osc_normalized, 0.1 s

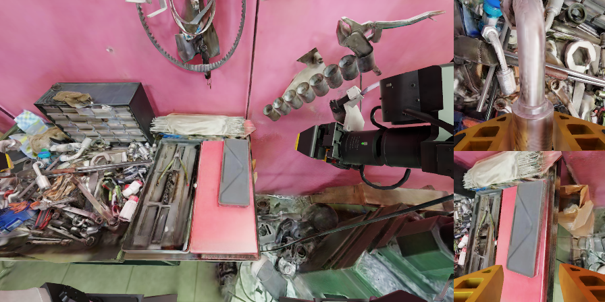R 302 -168 252, 54 50 -68, 11 -84 -53, 42. L 278 549 194, 49 -7 -87, 33 -91 26, 26. Camera 57 1 557, 61 1 -79, 1 -100 -1

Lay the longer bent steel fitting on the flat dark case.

[0.017, 0.122, -0.029, 0.087, 0.057, 0.045, 0.11, 0.023, -0.163, -0.006, -0.077, 0.005, -0.046, 1.00]
